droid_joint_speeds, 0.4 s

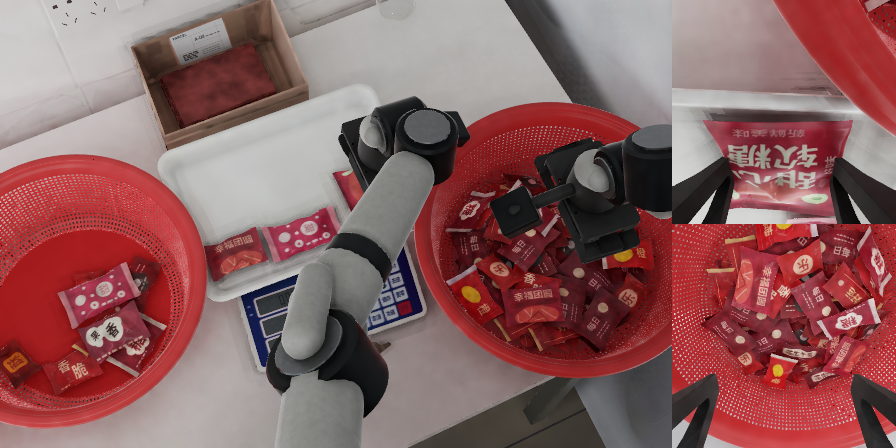R joints -108 63 -114 -107 29 28 -51, 337 -273 196, 1 -1 -100, 99 -11 1, 84. L joints -57 -22 -61 -42 -31 49 -78, 517 -113 98, 0 7 -100, -100 5 0, 58. Camera 48 159 1181, 37 -17 -91, -42 -91 0

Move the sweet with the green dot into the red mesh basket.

[0.00, 0.00, 0.00, 0.00, 0.00, 0.00, 0.00, 0.05, -0.22, 0.50, -0.16, -0.64, 0.32, 0.16, -0.07, 0.41]
